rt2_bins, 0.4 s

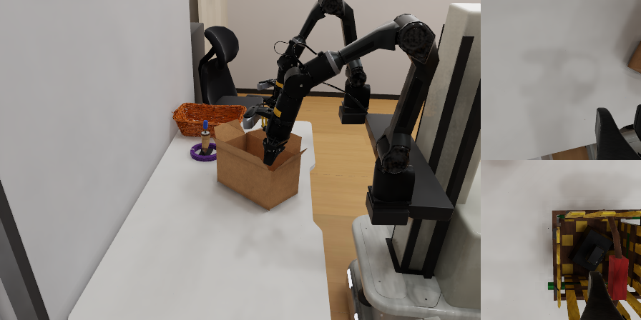R 285 -320 130, 12 -14 -98, -69 -72 1, 39. L 297 282 256, 25 -6 -97, -22 -98 0, 23. Camera 276 1183 758, 9 -87 -49, -99 -11 0

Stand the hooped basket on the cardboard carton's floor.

0 128 128 128 128 128 128 153 128 128 128 128 128 128 195
